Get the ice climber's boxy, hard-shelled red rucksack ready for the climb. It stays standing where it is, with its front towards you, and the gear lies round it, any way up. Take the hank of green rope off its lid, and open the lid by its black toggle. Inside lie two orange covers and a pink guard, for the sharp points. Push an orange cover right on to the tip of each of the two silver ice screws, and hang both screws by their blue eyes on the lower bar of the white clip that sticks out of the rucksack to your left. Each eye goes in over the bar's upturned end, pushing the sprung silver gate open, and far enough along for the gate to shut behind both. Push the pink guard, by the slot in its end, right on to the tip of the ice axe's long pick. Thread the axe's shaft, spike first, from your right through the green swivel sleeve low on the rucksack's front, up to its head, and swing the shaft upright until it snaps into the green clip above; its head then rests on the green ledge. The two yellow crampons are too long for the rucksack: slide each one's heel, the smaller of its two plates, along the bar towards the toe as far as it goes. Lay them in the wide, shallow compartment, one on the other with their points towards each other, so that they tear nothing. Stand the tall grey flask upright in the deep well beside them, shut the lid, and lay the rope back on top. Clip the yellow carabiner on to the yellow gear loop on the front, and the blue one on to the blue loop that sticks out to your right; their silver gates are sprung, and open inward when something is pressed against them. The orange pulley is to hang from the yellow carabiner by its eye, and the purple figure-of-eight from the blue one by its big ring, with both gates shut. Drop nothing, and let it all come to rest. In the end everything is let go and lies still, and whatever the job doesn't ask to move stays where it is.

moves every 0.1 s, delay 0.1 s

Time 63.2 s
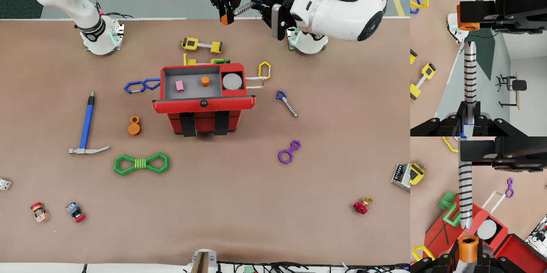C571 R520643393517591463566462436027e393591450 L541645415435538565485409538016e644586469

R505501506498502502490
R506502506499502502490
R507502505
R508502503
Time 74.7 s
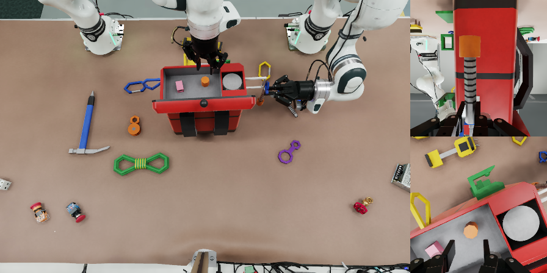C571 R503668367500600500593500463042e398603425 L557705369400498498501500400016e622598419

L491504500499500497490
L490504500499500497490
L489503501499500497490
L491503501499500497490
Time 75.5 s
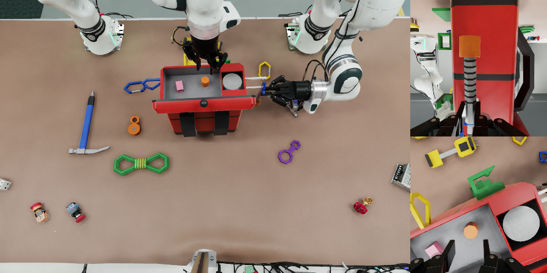C571 R503669367500600500593500463042e398603425 L555705368400498498502500400016e621598419

L497502502499501497490
L497501502
L497499501
L499497500
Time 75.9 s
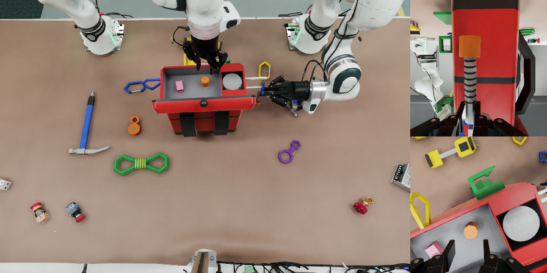C571 R503669367500600500593500463042e398603425 L554707369400500498502500400016e620598419

L500496499
L502496499
L502497500
L501499501
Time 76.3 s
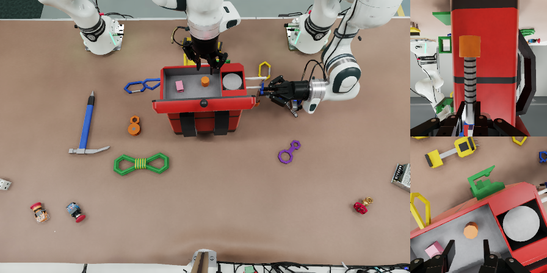C571 R503669367500600500593500463042e398603425 L554706368400501498502499400016e620597420

L501500502
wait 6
L495500500
L490500500500499500490
L485500499
L482501498
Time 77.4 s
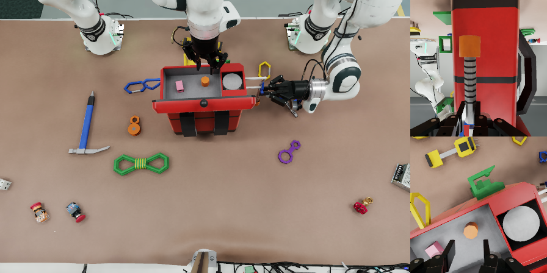C571 R503669367500600500593500463042e398603425 L553706369400501498502499400016e620597420

L479502497
L478504497
L478504496
L478505494
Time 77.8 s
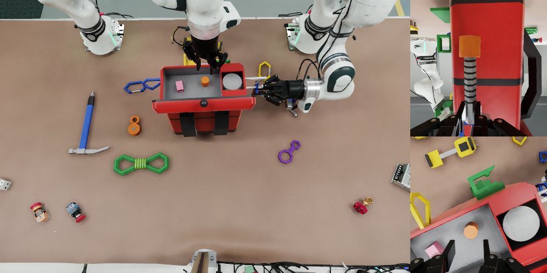C571 R503669367500600500593500463042e398603425 L547706370400501499501499400016e618597421

L479505493
L479506492
L482508491
L485511491
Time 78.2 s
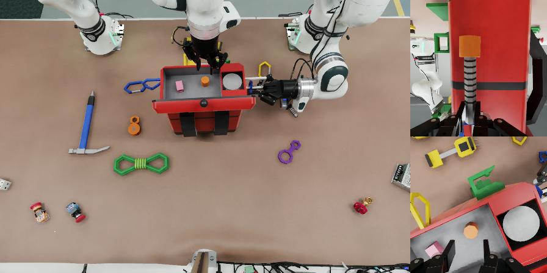C571 R503669367500600500593500463042e398603425 L542706370400500498502499400016e617597421

L490511492
L493511492
L494511492
L494511492
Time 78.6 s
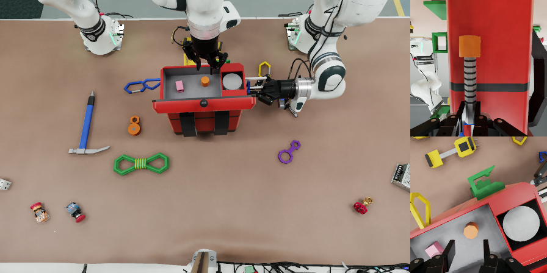C571 R503669367500600500593500463042e398603425 L541706370400501498502499400016e616597421

L494511492500499500530
L495511492500500500530
L497509494500500500530
L499505496500500500520
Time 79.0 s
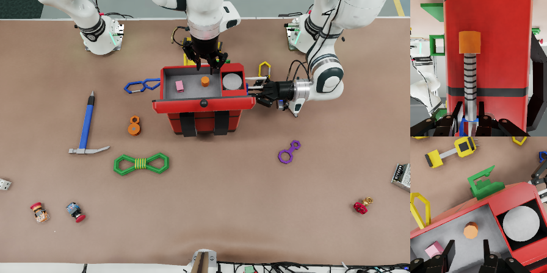C571 R503668367500600500593500463042e398603425 L539709368400501497503500400038e615599419

L500501498500500501508
L501498500
L502496501
L502496501
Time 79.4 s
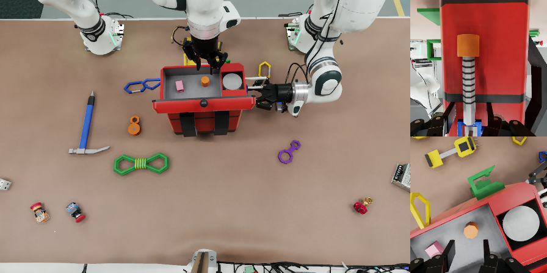C571 R503668367500600500593500463042e398603425 L539710368400501498502500400046e614600418

L502497501
L502498501
L502498501
L502499502
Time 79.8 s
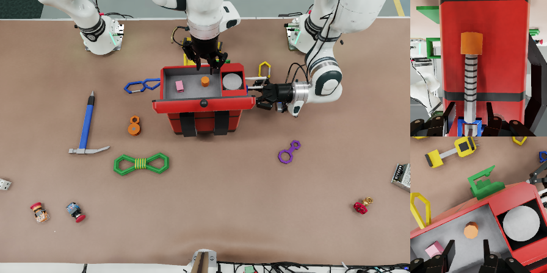C571 R502668367500600500593500463042e398603425 L539709367400500497503500400046e614600418

L512499503
L522500504
L531500506
L538500508
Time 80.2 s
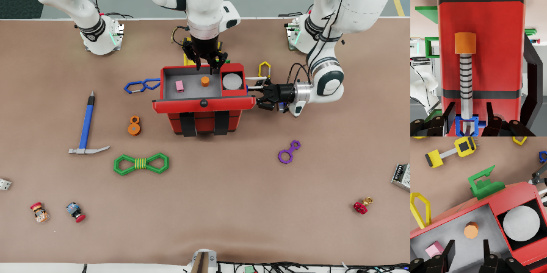C571 R502668367500600500593500463042e398603425 L543709366400500496504500400046e616600417

L540500509
L539499509
L537499510
L536499511
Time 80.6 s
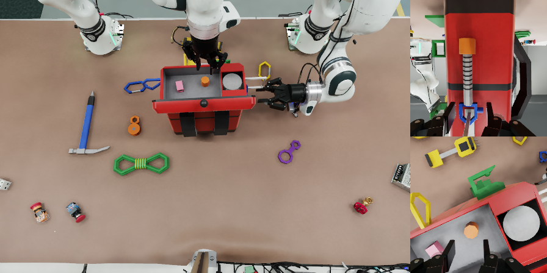C571 R502668367500600500593500463042e398603425 L554709366400499495505500400046e620600416

L535501511497504493494
L534502511493506487494
L537505512488510476494
L540505511484514468500
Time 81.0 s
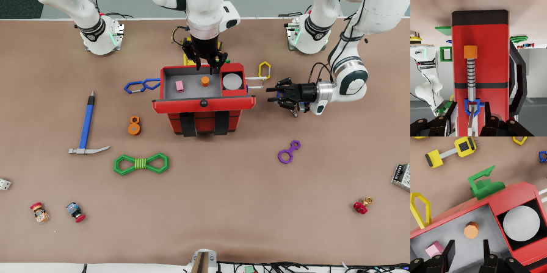C571 R502668367500600500593500463042e398603425 L565713368400508499501495400040e624597419

L542505510481517463500
L543505509480519462500
L541510510481521462500
L541516512482522463500
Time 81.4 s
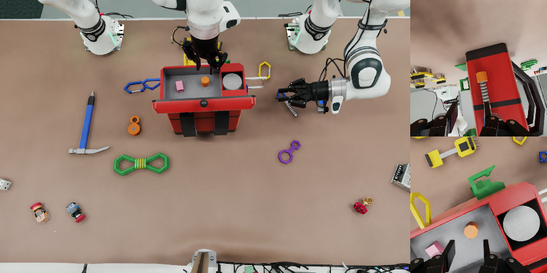C571 R502668367500600500593500463042e398603425 L576717370409540511480480404040e628591430

L539522513484524464500
L538526513485525464500
L534529512486528465500
L530530510487529466500
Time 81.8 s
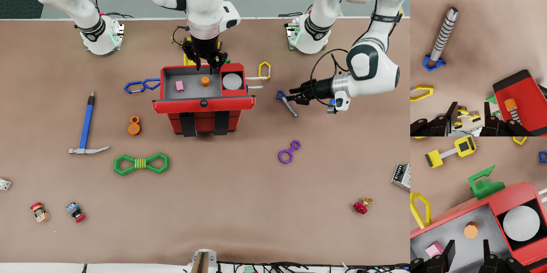C571 R502668367500600500593500463042e398603425 L590726375438575524444479420040e630588440

L523529508489530469500
L518528506490529472500
L512525504493525477500
L508525501494520481500
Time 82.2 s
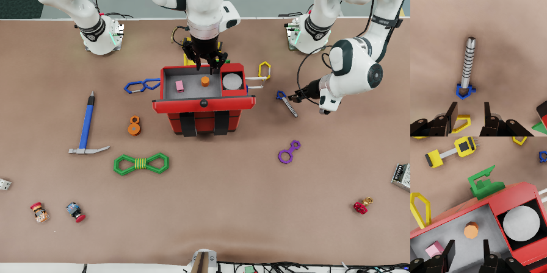C571 R502668367500600500593500463042e398603425 L596734379470590531418493443040e627588440

L505519497496512487500
L504512494496506492500
L504506491497503495500
L505501490496502496500
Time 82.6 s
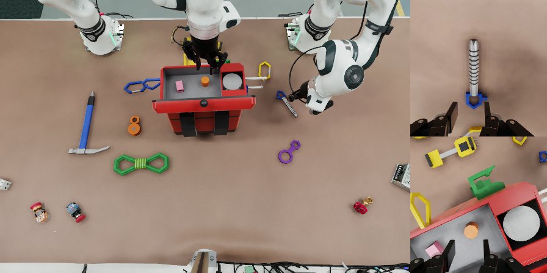C571 R502668367500600500593500463042e398603425 L596739381480592533413499451040e624589438

L504499489496501496500
L504499489496501497500
L502499491497500497500
L500498494
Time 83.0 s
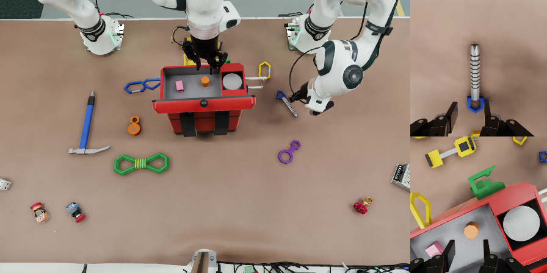C571 R502668367500600500593500463042e398603425 L598740379483594530412499452040e624589438

L499498496
L499498498
L500498499
hold
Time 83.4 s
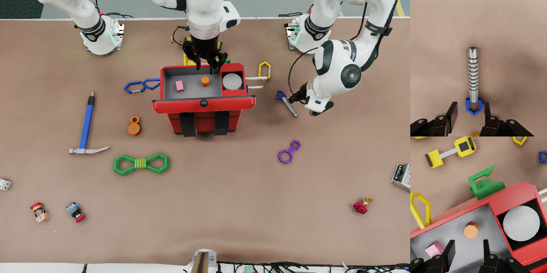C571 R502668367500600500593500463042e398603425 L597739378484594529412500452040e624589438

hold
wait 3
R500506500500504500500 L497512504
R499511501500509500500 L495524508500501501500
R499516501500513500500 L493537512
